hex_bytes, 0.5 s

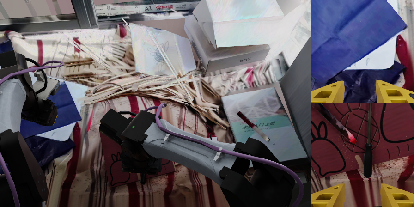R -38 787 233, -5 100 -2, 100 4 -8, 35. L -320 764 374, -3 99 14, 96 7 -28, 31. Camera 864, 0 88 48, 100 0 0

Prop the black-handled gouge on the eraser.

7FE7FE7F581A7F87FD9CA7A47B27EA8037E87FEAB9
